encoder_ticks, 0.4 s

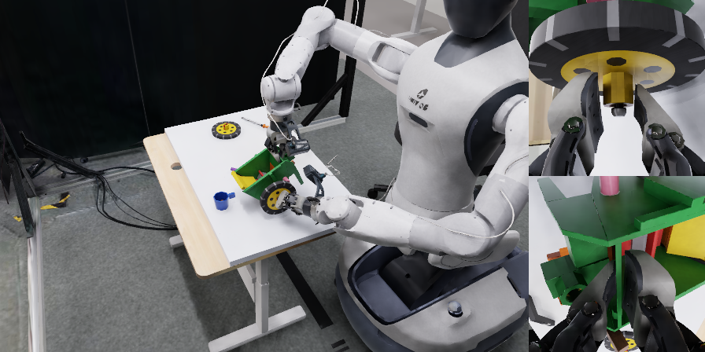R joints 26 -31 -37 -107 -9 -43 66, 391 -269 166, 4 8 -100, 100 -1 4, 4. L joints 50 -78 -11 -76 103 -8 -1, 425 -168 76, 36 -86 -38, -65 6 -76, 23. Camera 880 695 971, -32 -71 -63, -91 41 0
2349,1696,1625,825,1944,1563,2798,4,2617,1163,1918,1188,3220,1957,2040,23

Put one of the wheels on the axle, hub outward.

2349,1696,1624,826,1943,1563,2799,0,2617,1151,1920,1198,3222,1959,2038,0
